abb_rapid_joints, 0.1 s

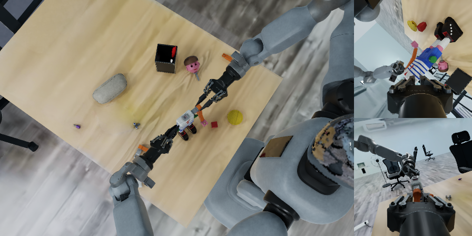R joints -149 -29 66 110 83 28 -29, 367 -45 206, 20 96 -19, 93 -25 -26, 23. L joints -1 -26 74 -89 88 -11 -60, 396 72 193, -8 -98 -19, 72 7 -69, 13. Camera 251 250 1356, 14 -18 -97, -82 -57 -1
T_ROB_R: MoveAbsJ [-149.5,-29.5,66.4,110.0,82.9,28.0,-29.5], vmax, fine, tool0;
T_ROB_R: g_MoveTo 23.5;
T_ROB_L: MoveAbsJ [-0.8,-26.0,74.2,-89.1,88.2,-11.1,-60.0], vmax, fine, tool0;
T_ROB_L: g_MoveTo 13.2;

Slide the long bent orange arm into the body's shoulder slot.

T_ROB_R: MoveAbsJ [-150.0,-31.0,67.0,110.1,83.3,28.0,-28.2], vmax, fine, tool0;
T_ROB_R: g_MoveTo 20.4;
T_ROB_L: g_MoveTo 11.6;
